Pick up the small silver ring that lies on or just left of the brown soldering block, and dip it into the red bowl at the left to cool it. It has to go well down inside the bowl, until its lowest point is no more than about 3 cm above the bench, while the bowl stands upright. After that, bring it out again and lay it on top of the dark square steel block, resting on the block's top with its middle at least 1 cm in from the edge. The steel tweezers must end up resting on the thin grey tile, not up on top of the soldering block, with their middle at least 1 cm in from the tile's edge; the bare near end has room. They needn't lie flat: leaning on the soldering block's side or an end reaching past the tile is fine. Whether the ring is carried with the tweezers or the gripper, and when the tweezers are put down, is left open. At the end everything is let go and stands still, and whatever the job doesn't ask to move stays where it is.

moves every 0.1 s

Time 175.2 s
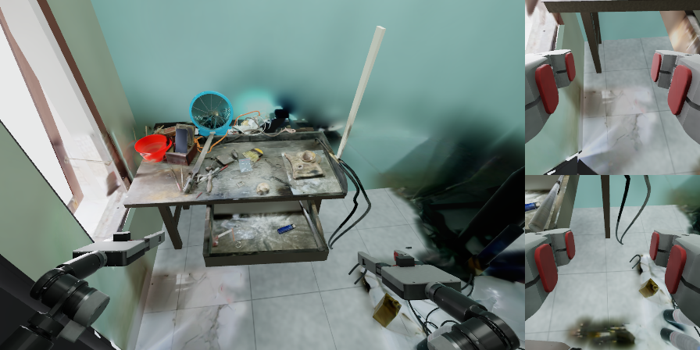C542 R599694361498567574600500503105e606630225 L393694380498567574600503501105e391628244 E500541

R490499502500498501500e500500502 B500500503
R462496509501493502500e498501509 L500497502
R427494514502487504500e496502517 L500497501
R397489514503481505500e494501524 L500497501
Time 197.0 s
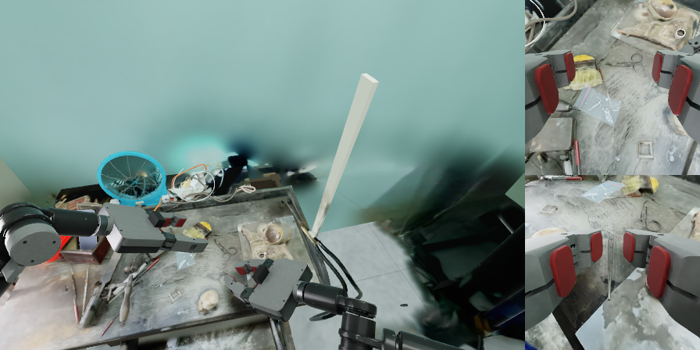C541 R480689345433558545557502582032e597622261 L447665367550573546566502425106e379613267 E500541

hold
hold
hold
hold
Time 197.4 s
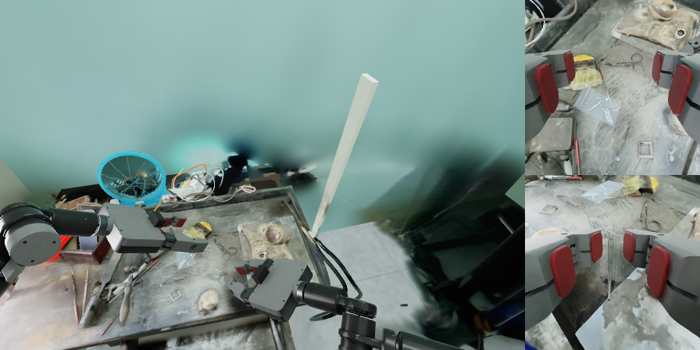C541 R480689345433558545557502582033e597622261 L447665367550573546566502425106e379613267 E500541

hold
hold
hold
hold
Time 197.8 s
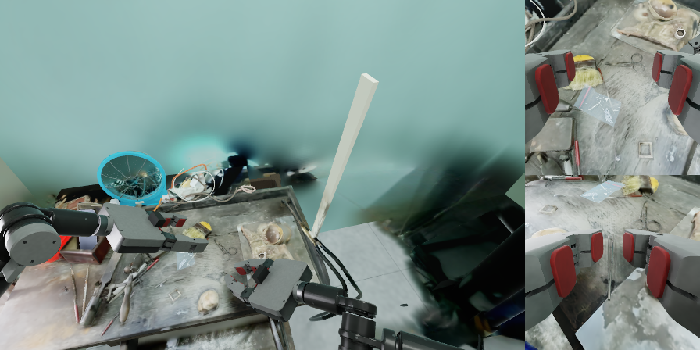C541 R480689345433558545557502582033e597622261 L447665367550573546566502425106e379613267 E500541

hold
hold
hold
hold
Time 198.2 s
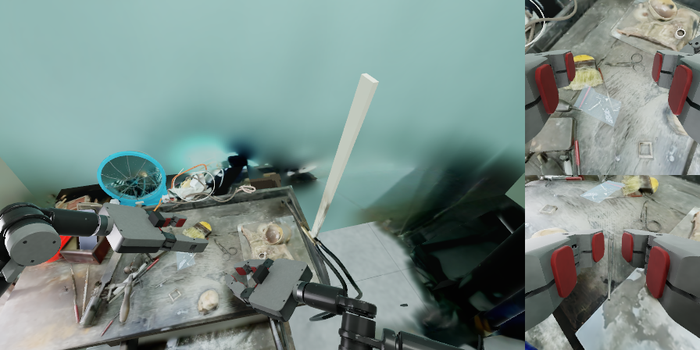C541 R480689345433558545557502582031e597622261 L447665367550573546566502425106e379613267 E500541

hold
hold
hold
hold
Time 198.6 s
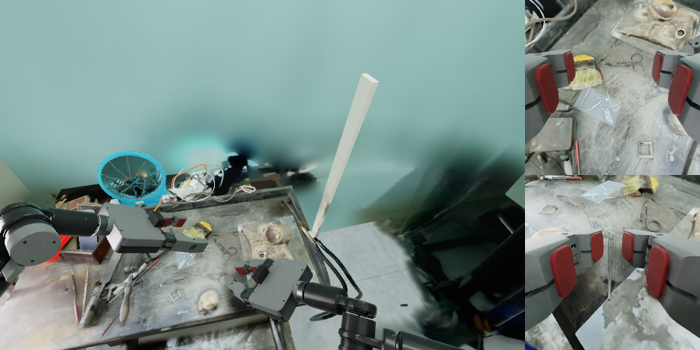C541 R480689345433558545557502582030e597622261 L447665367550573546566502425106e379613267 E500541

hold
hold
hold
hold
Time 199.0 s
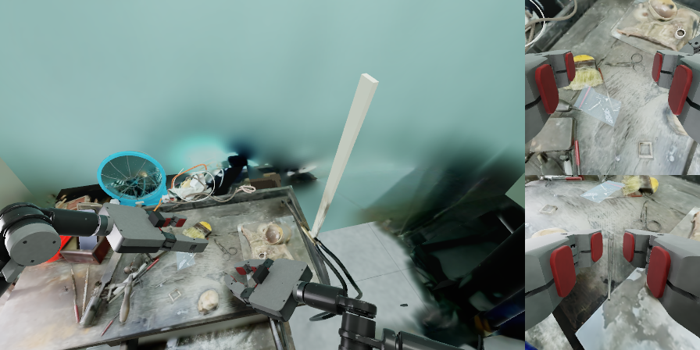C541 R480689345433558545557502582032e597622261 L447665367550573546566502425106e379613267 E500541

hold
hold
hold
hold
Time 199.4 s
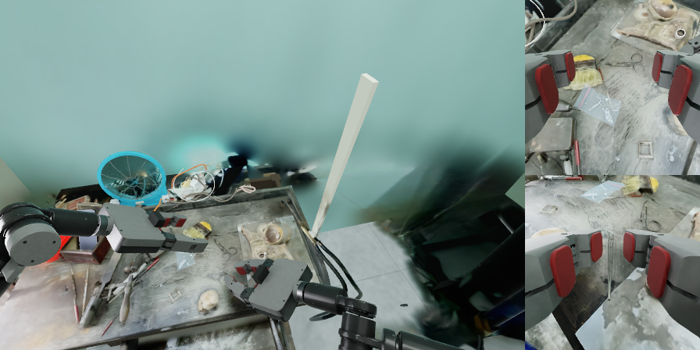C541 R480689345433558545557502582033e597622261 L447665367550573546566502425106e379613267 E500541

hold
hold
hold
hold
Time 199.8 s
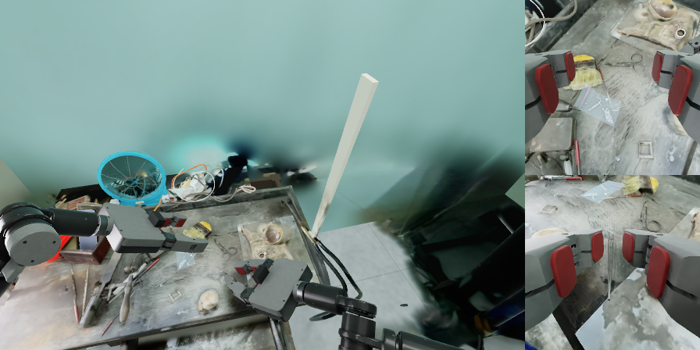C541 R480689345433558545557502582032e597622261 L447665367550573546566502425106e379613267 E500541

R499503499501500500500
R498507499
R498508499
R498507500
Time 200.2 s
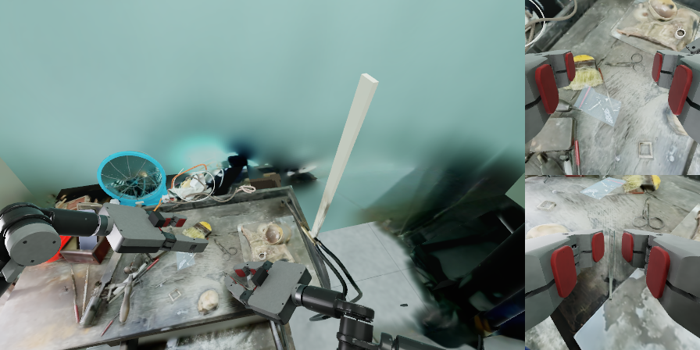C541 R479692345433558546557502582030e595623260 L447665367550573546566502425106e379613267 E500541

R499506500
R500504500
R500502500
R500501500
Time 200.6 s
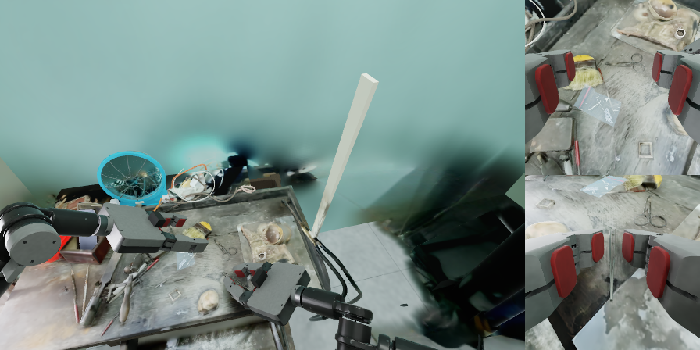C541 R479693345432557546557502582031e594623259 L447665367550573546566502425106e379613267 E500541

R500501500500500500481
R499501500500500500478
R499501501
R499501501e502498505
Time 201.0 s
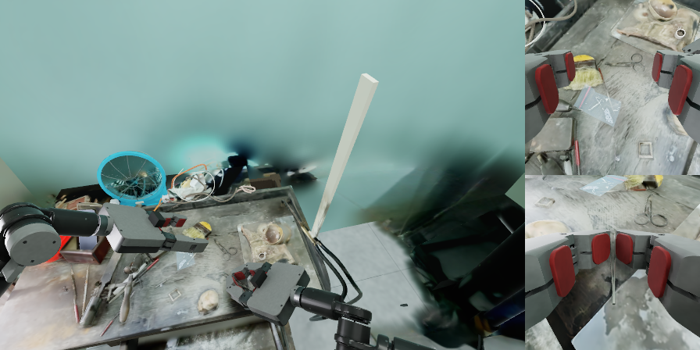C541 R478693345432557546557502582009e594623259 L447665367550573546566502425106e379613267 E500541

R499501501e502498505
R499502501
hold
hold
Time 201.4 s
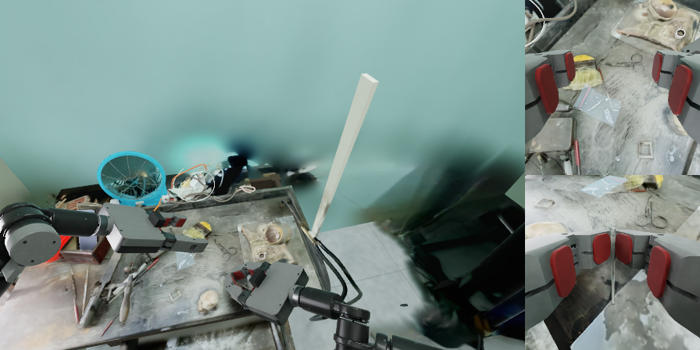C541 R478693345432557546557501582009e594622261 L447665367550573546566502425106e379613267 E500541

R500498500
R500496500
R500493501
R500490500
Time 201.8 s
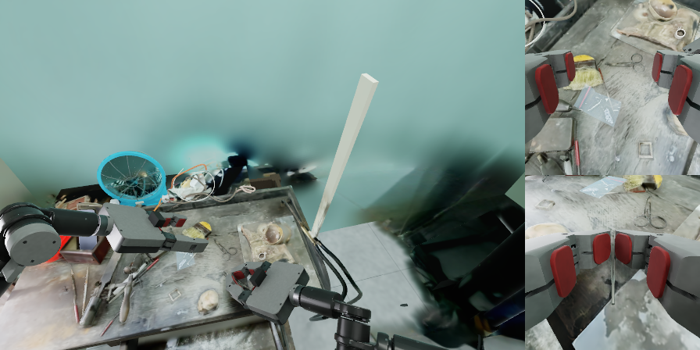C541 R478692345433558546557502582009e595622261 L447665367550573546566502425106e379613267 E500541

R500488500
R500486500
R500485500
R499486500
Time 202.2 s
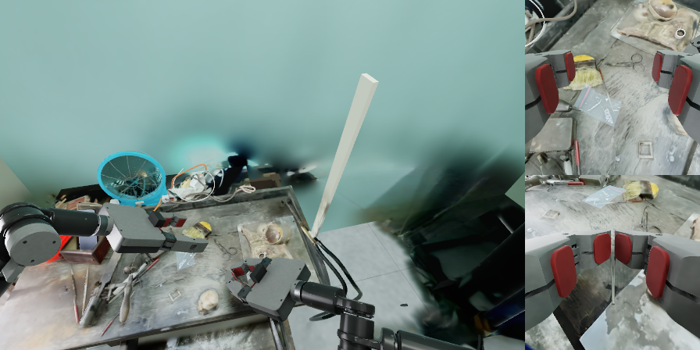C541 R478686345433558546557502582009e597621263 L447665367550573546566502425106e379613267 E500541

R499492500
R500498500e499502496
hold
hold
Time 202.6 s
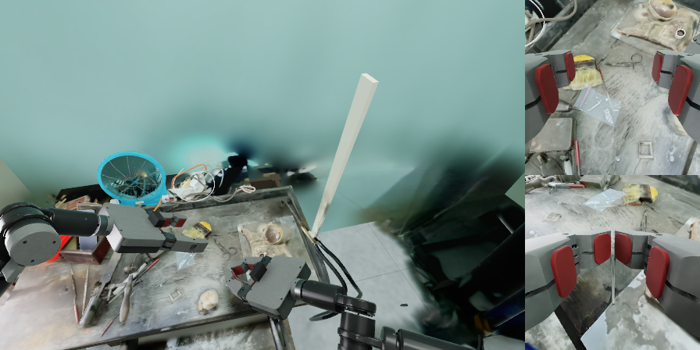C541 R478685345433558546557501582009e597621263 L447665367550573546566502425106e379613267 E500541

hold
hold
R505500499
R510500498
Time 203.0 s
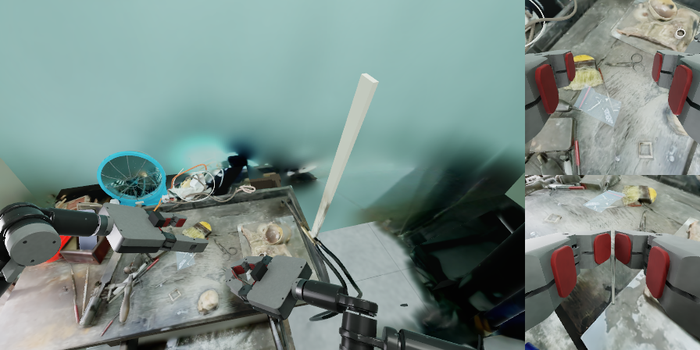C541 R479684345432557546557502582009e599621263 L447665367550573546566502425106e379613267 E500541

R512501497
R512501497500499500500
R512500497
R512500497
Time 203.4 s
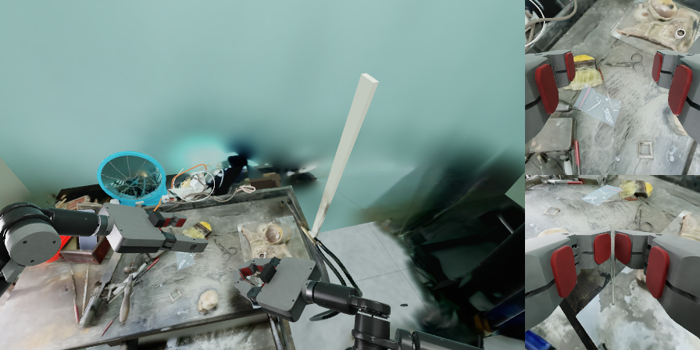C541 R485685344432558546557502582009e604622262 L447665367550573546566502425106e379613267 E500541

R512501497500499500500
R512501496
R512500497
R512500498500499500500
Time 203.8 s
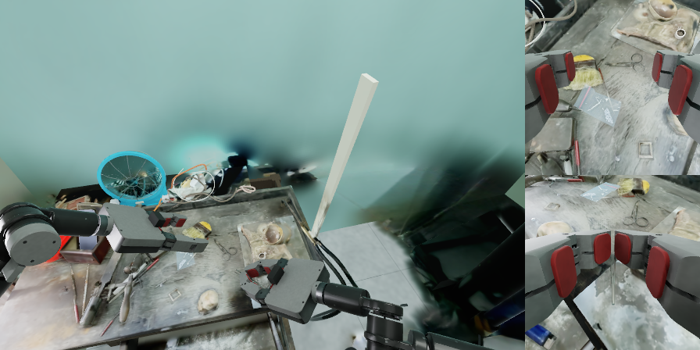C541 R490685342432558545556502583009e610621261 L447665367550573546566502425106e379613267 E500541

R512501497
R512502496
R512501497500499500500
R512501497
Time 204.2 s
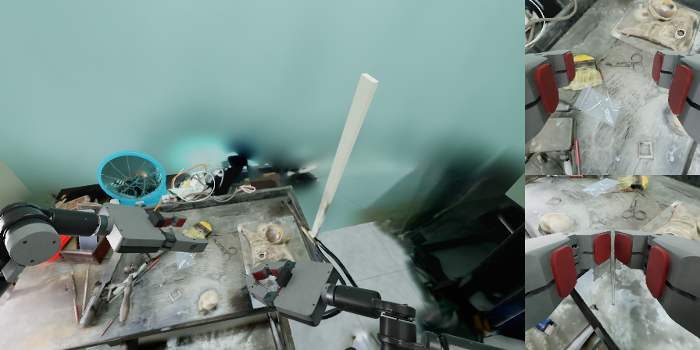C541 R495686341431558544555502584009e615620261 L447665367550573546566502425106e379613267 E500541

R508500499
R506500498500499500500
R508500498
R508501499
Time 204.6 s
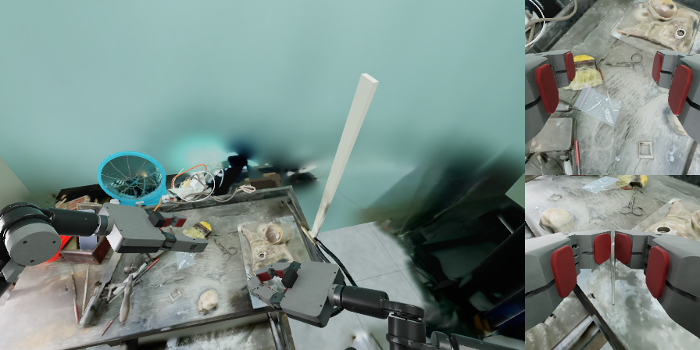C541 R498686340431558543554502584009e619619261 L447665367550573546566502425106e379613267 E500541

R507501498
R507501498
R507501498500499500500
R505500499e507495504
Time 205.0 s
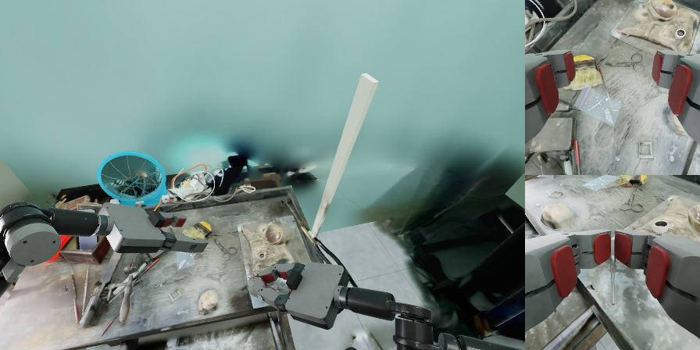C541 R501686339430558543554503584009e622619260 L447665367550573546566502425106e379613267 E500541

R505503499
R504503499
R504504499
R503503499
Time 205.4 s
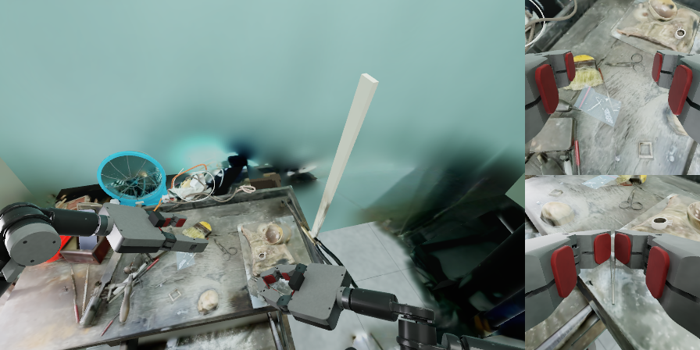C541 R502687339430557542553502585009e623618260 L447665367550573546566502425106e379613267 E500541

R503503500
R502502500
R501502500
R500502500
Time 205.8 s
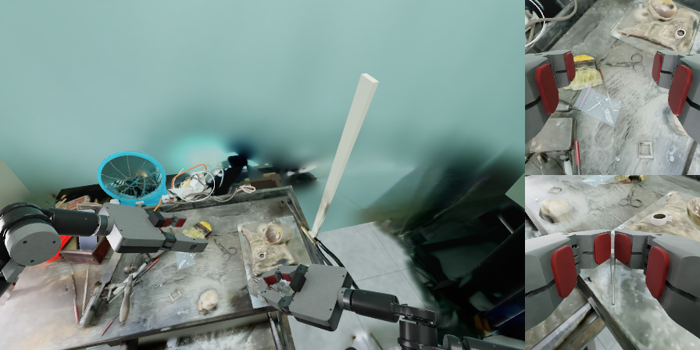C541 R503688338430558542553502585009e624618260 L447665367550573546566502425106e379613267 E500541

R500503500
R501503500
R501502500e501498503
R500502500e501498504
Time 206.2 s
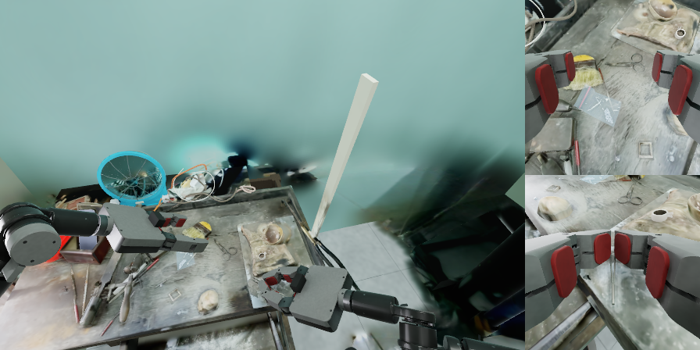C541 R503689338430557543554503584009e624618260 L447665367550573546566502425106e379613267 E500541

R501503500
R501502500
R500502500
hold
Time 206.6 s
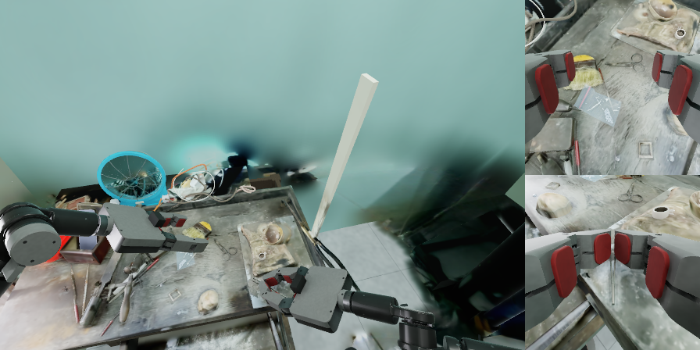C541 R504690338430558542553502585009e624618260 L447665367550573546566502425106e379613267 E500541

R500501500
R500502500
R500502500
hold
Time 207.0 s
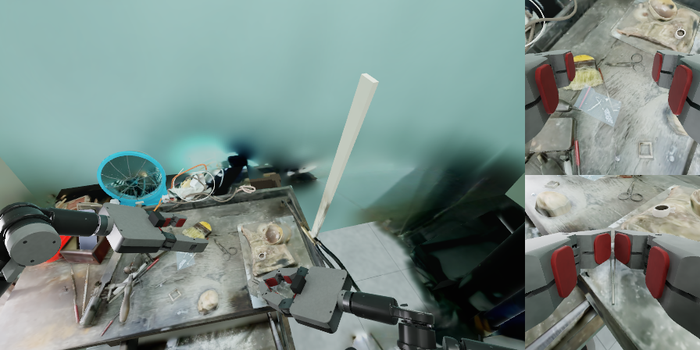C541 R504691338430558542553502585009e624618260 L447665367550573546566502425106e379613267 E500541

R500501500
hold
hold
hold
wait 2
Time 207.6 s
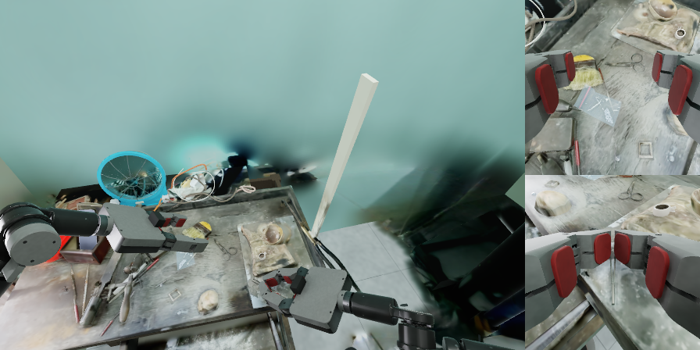C541 R504691338430558542553502585009e624618260 L447665367550573546566502425106e379613267 E500541

R500501500500499499530
R501501500499498499530
R501499501500499500510
R501498501
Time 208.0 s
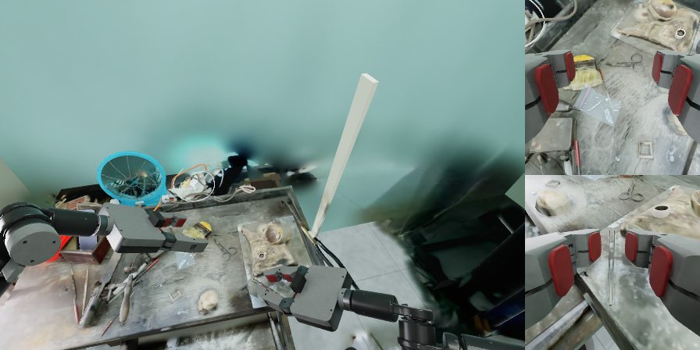C541 R504691339430558541552502585036e624617262 L447665367550573546566502425106e379613267 E500541

R500496499
R499493500
R500492500
R500490500
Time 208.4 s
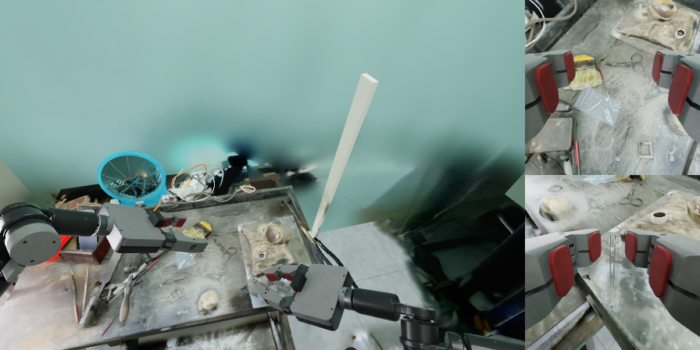C541 R504688338430558542552502585037e626616262 L447665367550573546566502425106e379613267 E500541

R503489499
R506489497
R508492496
R509493497
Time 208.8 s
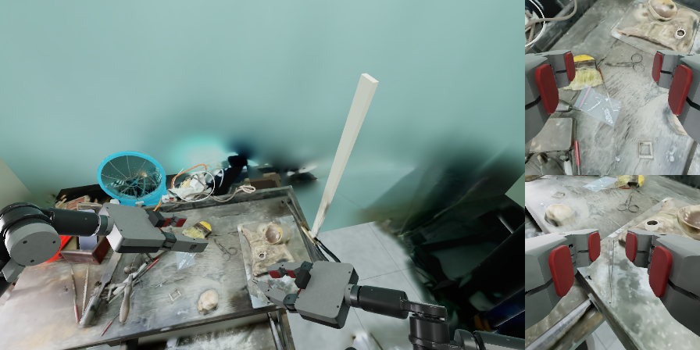C541 R506683338430557542552502585039e629614262 L447665367550573546566502425106e379613267 E500541

R511494497
R512496497
R513497498e509497495
R513498499e509497495
